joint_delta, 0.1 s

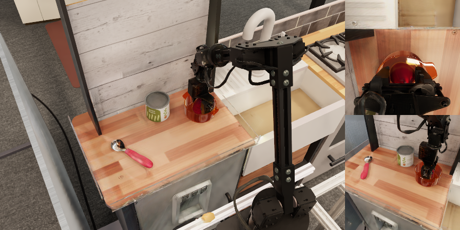R joints -7 31 10 -1 49 -99, 359 -39 30, 0 1 -100, -100 -5 0, 41. Camera -154 277 682, 59 -27 -76, -41 -91 0

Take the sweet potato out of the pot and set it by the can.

R502453484501564498459
